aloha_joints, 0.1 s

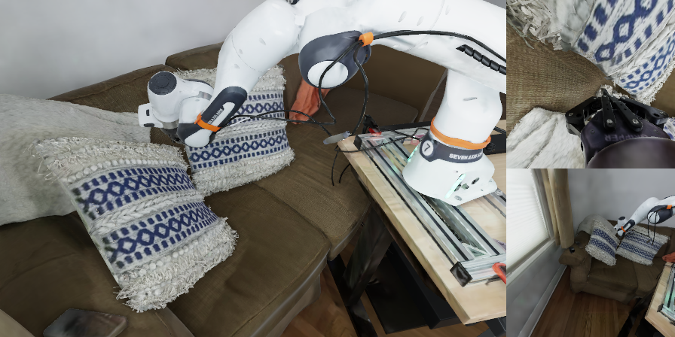R joints -8 73 -27 -70 -8 154 -54, 688 -420 234, 8 -52 -85, -71 58 -41, 0. Camera 557 460 844, -13 -74 -66, -98 17 0
[-0.148, 1.269, -0.467, -1.217, -0.132, 2.681, -0.950, 0.00]

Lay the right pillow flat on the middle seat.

[-0.186, 1.365, -0.464, -1.076, -0.129, 2.650, -0.944, 0.00]
